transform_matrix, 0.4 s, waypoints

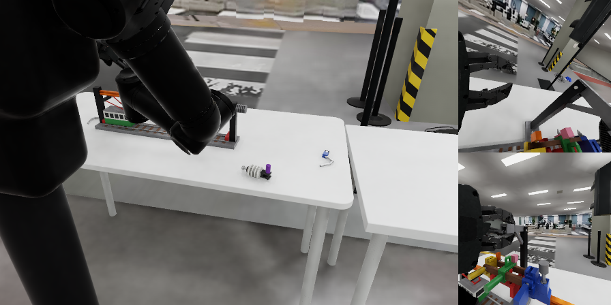R 615 -13 297, 98 21 -3, -3 0 -100, 22. L 757 132 215, 71 -49 -50, -64 -17 -75, 25. Camera -420 -484 559, 84 19 -50, 22 -98 1
right matrix: 0.206 -0.029 0.978 0.615 -0.978 0.001 0.206 -0.013 -0.007 -1.000 -0.028 0.297; gripper: 0.022
left matrix: -0.284 -0.644 0.711 0.757 -0.855 -0.166 -0.492 0.132 0.435 -0.747 -0.503 0.215; gripper: 0.025

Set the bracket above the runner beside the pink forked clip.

right matrix: 0.209 -0.037 0.977 0.615 -0.978 0.000 0.209 -0.012 -0.008 -0.999 -0.036 0.293; gripper: 0.000
left matrix: -0.283 -0.644 0.711 0.757 -0.855 -0.168 -0.491 0.132 0.435 -0.747 -0.503 0.215
